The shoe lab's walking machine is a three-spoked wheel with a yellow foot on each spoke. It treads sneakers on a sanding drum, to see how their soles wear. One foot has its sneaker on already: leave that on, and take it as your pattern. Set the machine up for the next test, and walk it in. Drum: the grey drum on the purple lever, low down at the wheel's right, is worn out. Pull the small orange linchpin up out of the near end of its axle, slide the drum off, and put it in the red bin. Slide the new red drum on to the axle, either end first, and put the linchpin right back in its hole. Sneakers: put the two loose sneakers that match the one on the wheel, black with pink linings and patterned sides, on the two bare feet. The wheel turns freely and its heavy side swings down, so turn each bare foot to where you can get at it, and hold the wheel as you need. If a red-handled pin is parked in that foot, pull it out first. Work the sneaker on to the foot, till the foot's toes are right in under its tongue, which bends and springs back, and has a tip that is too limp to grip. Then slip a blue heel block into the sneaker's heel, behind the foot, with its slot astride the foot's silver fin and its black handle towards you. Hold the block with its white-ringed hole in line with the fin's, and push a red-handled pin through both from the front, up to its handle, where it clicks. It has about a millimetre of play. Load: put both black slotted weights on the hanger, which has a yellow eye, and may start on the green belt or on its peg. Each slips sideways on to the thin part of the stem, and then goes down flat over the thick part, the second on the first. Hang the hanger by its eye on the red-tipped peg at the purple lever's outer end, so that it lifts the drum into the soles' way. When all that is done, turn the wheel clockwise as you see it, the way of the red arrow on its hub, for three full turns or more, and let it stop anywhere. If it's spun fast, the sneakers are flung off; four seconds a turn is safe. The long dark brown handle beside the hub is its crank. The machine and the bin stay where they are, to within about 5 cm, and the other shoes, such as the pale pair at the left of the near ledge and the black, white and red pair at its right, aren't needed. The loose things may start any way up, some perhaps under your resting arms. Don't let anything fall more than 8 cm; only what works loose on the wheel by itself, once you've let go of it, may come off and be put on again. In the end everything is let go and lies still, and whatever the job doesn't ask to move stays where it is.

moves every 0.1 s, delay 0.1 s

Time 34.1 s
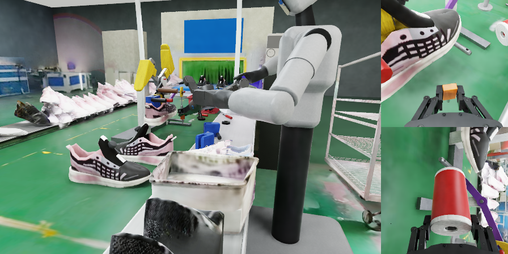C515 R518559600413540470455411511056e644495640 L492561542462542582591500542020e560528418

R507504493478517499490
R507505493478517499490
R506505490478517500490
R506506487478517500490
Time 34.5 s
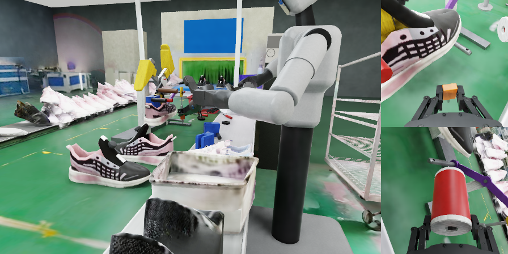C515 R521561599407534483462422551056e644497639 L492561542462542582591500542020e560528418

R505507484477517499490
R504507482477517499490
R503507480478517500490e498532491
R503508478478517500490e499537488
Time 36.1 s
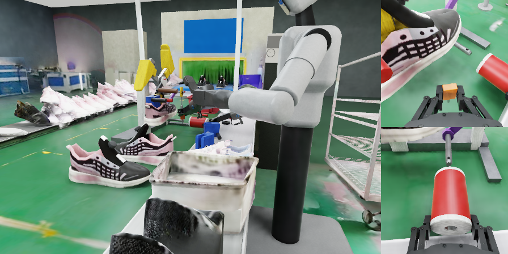C515 R519578566414541531534500594056e634550602 L492561542462542582591500542020e560528418

R498497501
R498497501
R498497501
R498497501
R499498500
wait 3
R490499503
R480499507500499500490
R479499509
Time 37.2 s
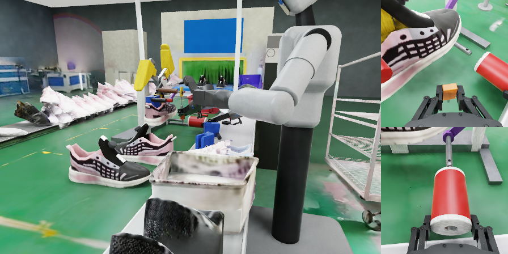C515 R517578566414541531534500594056e633550601 L492561542462542582591500542020e560528418

R482499508e498505490
R484500506e500506487
R487502507
R485501508
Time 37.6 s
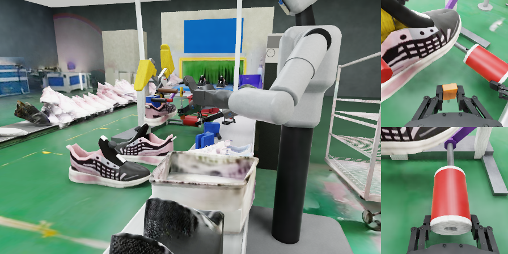C515 R511577568414541531533499594056e630551599 L492561542462542582591500542020e560528418

R500500500
R500500500500500500490
R503500499
R503500499
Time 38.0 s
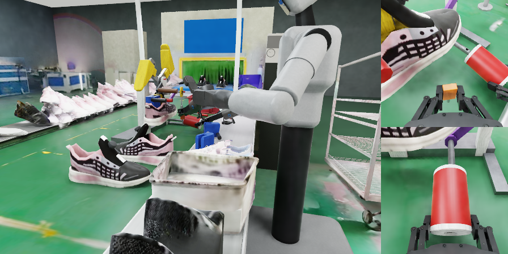C515 R510579568414542530533499594056e630551598 L492561542462542582591500542020e560528418

R503501499
R502502499
R502502499
R502502499
R501502500
R501502500
R501501500
hold
R502501500498500495490
R504500500496500490490
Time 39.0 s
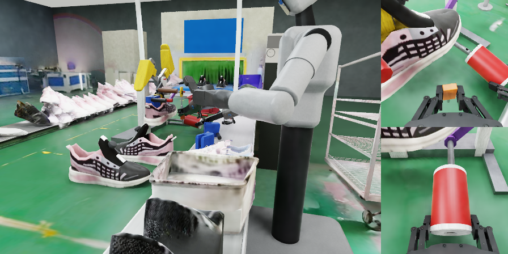C515 R511579568415543530533499594056e630552598 L492561542462542582591500542020e560528418

R502495502495501489490
R501492502495501490490e498507482
R499494501497500495490e501506485
hold
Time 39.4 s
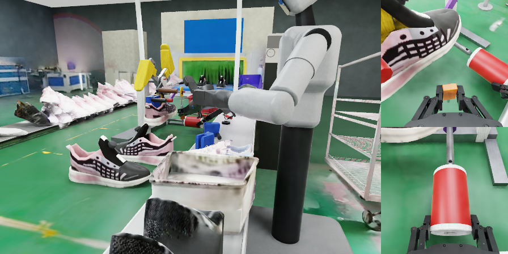C515 R512578568423557527533500594056e629553595 L492561542462542582591500542020e560528418

hold
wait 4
R499499501
R497499502501500500490
R494498503
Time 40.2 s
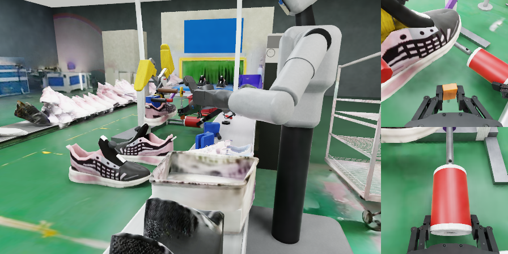C515 R512578568423558527533500594056e630553594 L492561542462542582591500542020e560528418

R492498503e498504488
R491498503e499505486
R493501504
R492500505
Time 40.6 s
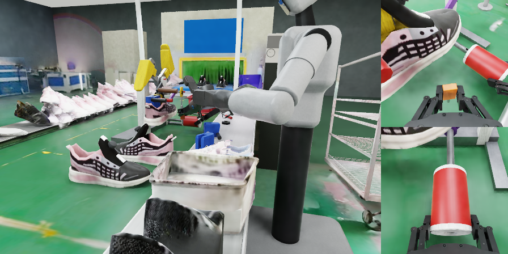C515 R509578569423558527533499595056e629554591 L492561542462542582591500542020e560528418

R489498504
R486498504e490502491
R484497504e489502489
R483497505
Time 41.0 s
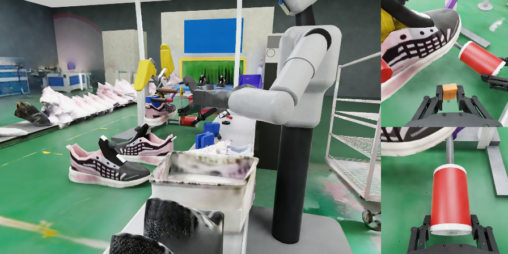C515 R505578571423558527533499595056e626555589 L492561542462542582591500542020e560528418

R482497505
R481497506
R480498507
R479498507
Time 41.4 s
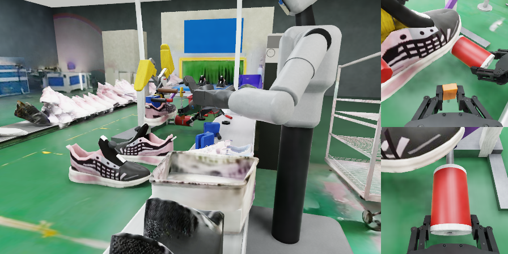C515 R498578573423558527533499594056e621555588 L492561542462542582591500542020e560528418

R479498507
R479498507
R479498507e483497496
R480498507e484497496
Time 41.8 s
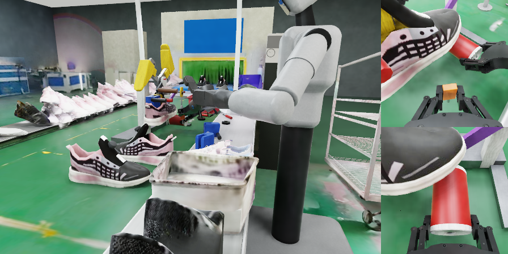C515 R490578576423558527533499594056e614553588 L492561542462542582591500542020e560528418

R482499507
R484500506
R486499506
R492499504
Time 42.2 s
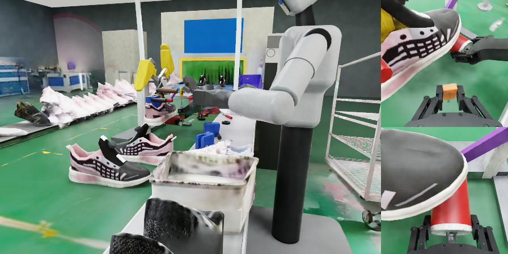C515 R483578578423558527533499594056e609552587 L492561542462542582591500542020e560528418

R497499501
hold
hold
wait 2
R499499500500500500517 L501497488504497496490
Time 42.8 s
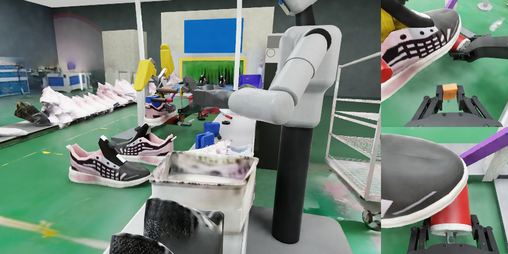C515 R482578579423558527533499594056e608552587 L492561542462542582591500542020e560528417

R499499500500500500517 L501493477509494491490
R499500500500500500514 L502496468510488489490
L505498467510483488490
R509499497 L512505482505478490490
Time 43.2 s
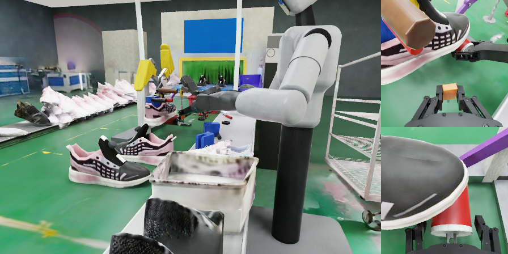C515 R481578579423558527533499594071e608552587 L492558533456536582583482553020e566528413

R518497493 L515510496499475493490
R529498490 L523505520498476495490
R535498488 L523503534496476497490e514556561
R534497491499494501500 L520493551497482500490e509553579
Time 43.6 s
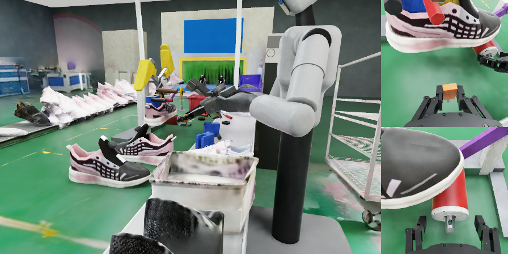C515 R489575577423557528534499594071e614553588 L496561532430542558555479581020e573537419

R530497496499489503500 L515488559498487501490
R526498510500483506500 L501485561497495503490
R522498515499478509500 L493485562497501504490
R522498522501478510500 L481491556495504506490e481496553
